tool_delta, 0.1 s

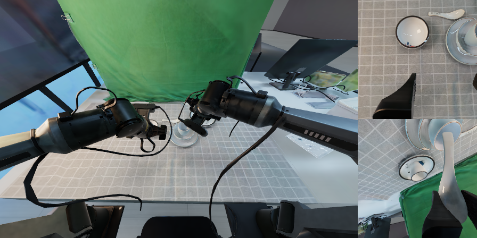R 100 299 327, 7 76 64, -86 -28 43, 38. L -111 350 241, 1 90 44, 100 1 -4, 92. Camera 527, 2 73 68, 100 -2 0

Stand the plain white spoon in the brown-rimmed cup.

R504506503496499500484 L498500502501499500501
